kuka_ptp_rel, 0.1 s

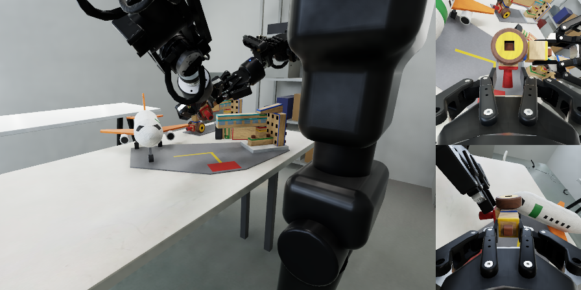R joints 68 -35 1 111 -122 17 -11, 355 15 218, 44 72 -54, 90 -29 33, 32. L joints -56 52 2 -112 66 3 5, 342 82 192, 47 -71 -53, -45 -70 55, 41. Camera -131 587 296, 62 -73 -29, -77 -64 0

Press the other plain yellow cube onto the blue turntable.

R: PTP_REL {A1 -0.99, A2 0.13, A3 0.91, A4 -0.53, A5 2.43, A6 -0.68, A7 0.14}
R: GRIP(0.0)
L: PTP_REL {A1 -1.34, A2 3.37, A3 -0.06, A4 -2.18, A5 1.20, A6 -1.84, A7 -1.01}
L: GRIP(47.8)
